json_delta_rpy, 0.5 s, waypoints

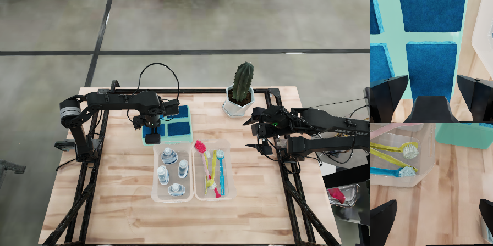R 46 -235 170, 12 60 -79, 98 7 21, 79. L 107 165 82, -1 12 -99, -100 -7 0, 72. Camera -255 13 928, 42 1 -91, 0 -100 -1

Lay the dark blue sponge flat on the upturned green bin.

{"left": {"position": {"x": -6.7, "y": 5.5, "z": 49.3}, "rotation": {"roll": -5.4, "pitch": -2.5, "yaw": -18.3}, "grip": 0.91}}
